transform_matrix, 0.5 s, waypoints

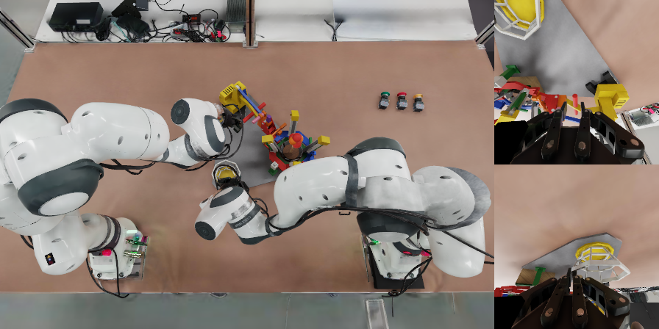R 222 61 62, 66 -24 -71, 33 94 -1, 4. L 435 63 165, 39 -40 -83, 73 69 1, 30. Camera -83 20 1058, 34 0 -94, 0 -100 0
right matrix: -0.673 0.329 0.663 0.222 0.227 0.944 -0.239 0.061 -0.704 -0.011 -0.710 0.062; gripper: 0.004
left matrix: -0.567 0.725 0.390 0.435 0.604 0.688 -0.402 0.063 -0.560 0.007 -0.828 0.165; gripper: 0.030

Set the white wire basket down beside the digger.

right matrix: -0.675 0.331 0.659 0.222 0.227 0.944 -0.241 0.062 -0.702 -0.013 -0.712 0.062; gripper: 0.018
left matrix: -0.577 0.720 0.386 0.448 0.599 0.694 -0.400 0.050 -0.555 0.000 -0.832 0.140; gripper: 0.029
